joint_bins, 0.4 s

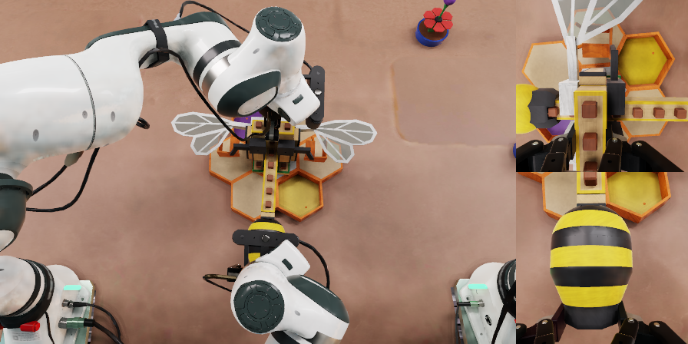R joints -16 -55 103 -123 47 127 66, 36 20 113, 28 -3 -96, -7 -100 1, 57. L joints -75 19 18 -106 -5 125 39, 337 -2 197, 0 0 -100, -100 7 0, 32. Camera -89 19 1042, 36 1 -93, 0 -100 -2

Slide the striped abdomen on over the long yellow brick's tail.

126 129 128 127 128 130 125 49 128 128 128 128 128 128 128 0
